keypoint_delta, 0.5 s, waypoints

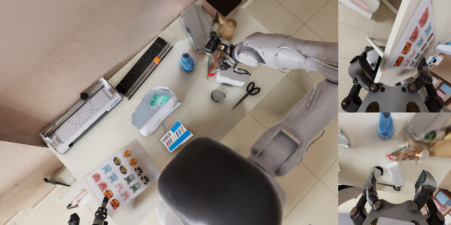R 236 1070 463, -27 93 24, 52 -7 85, 110. L -288 1221 -180, 6 81 58, 23 -58 78, 121. Camera 1236, 0 98 21, 100 0 0

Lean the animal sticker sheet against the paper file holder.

R526496559480495534537498501 L504522500502501500521502496
